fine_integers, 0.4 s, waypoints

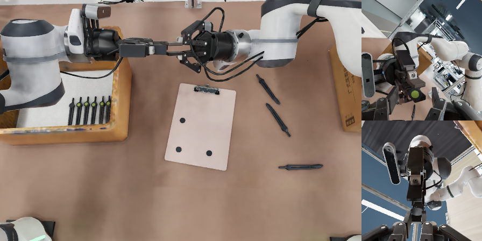R 493 42 353, -36 83 43, -71 5 -70, 20. L 496 62 354, 1 -100 -8, -70 -7 71, 56. Camera 134 -24 853, 33 7 -94, 4 -100 -6
49336,4212,35290,-11713,1623,9704,1975,49558,6226,35418,15668,-6352,6009,5603

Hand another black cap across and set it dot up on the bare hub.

49338,4218,35284,-11712,1604,9696,46,49370,6357,35320,15692,-6329,5974,1602
